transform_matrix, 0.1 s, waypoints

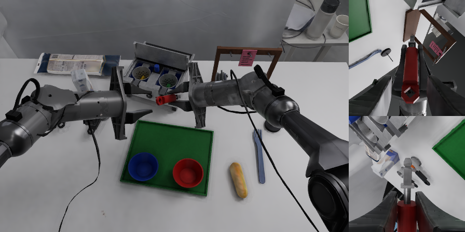R 450 -17 168, 33 76 -56, -77 -13 -63, 19. L 402 53 217, 44 -73 -52, 78 2 63, 34. Camera 39 -18 722, 54 0 -84, 0 -100 0
right matrix: 0.546 -0.770 0.330 0.450 -0.639 -0.128 0.758 -0.017 -0.542 -0.625 -0.562 0.168; gripper: 0.019
left matrix: 0.443 0.779 0.443 0.402 0.686 0.023 -0.727 0.053 -0.577 0.627 -0.524 0.217; gripper: 0.034

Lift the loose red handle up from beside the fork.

right matrix: 0.522 -0.779 0.348 0.451 -0.637 -0.084 0.766 -0.013 -0.567 -0.621 -0.540 0.177; gripper: 0.000
left matrix: 0.414 0.787 0.457 0.404 0.675 0.071 -0.734 0.048 -0.610 0.613 -0.502 0.226
